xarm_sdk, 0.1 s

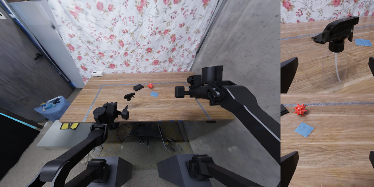R 352 -248 273, 75 1 -66, 0 -100 -1, 86. L 351 171 156, 90 -38 -21, -38 -92 2, 86. Camera 8 37 621, 70 -1 -72, -3 -100 -2
right.set_servo_cartesian([352.2, -247.6, 273.0, -179.1, -48.5, -0.8])
right.set_gripper_position(849)
left.set_servo_cartesian([351.1, 171.3, 155.5, 174.3, -77.6, -17.0])
left.set_gripper_position(849)

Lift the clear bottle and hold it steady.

right.set_servo_cartesian([352.2, -247.3, 273.2, -179.1, -48.5, -0.8])
left.set_servo_cartesian([338.3, 166.4, 149.2, 177.3, -79.6, -22.0])
